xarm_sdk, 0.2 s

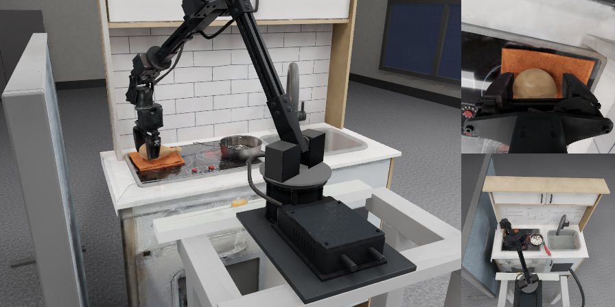R 343 164 94, 0 0 -100, 97 24 0, 56. Camera -466 283 391, 87 -34 -36, -36 -93 0
arm.set_servo_cartesian([343.1, 163.6, 94.4, 180.0, 0.1, 103.7])
arm.set_gripper_position(843)

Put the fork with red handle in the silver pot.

arm.set_servo_cartesian([342.5, 163.0, 97.3, 180.1, -0.3, 103.6])
arm.set_gripper_position(850)
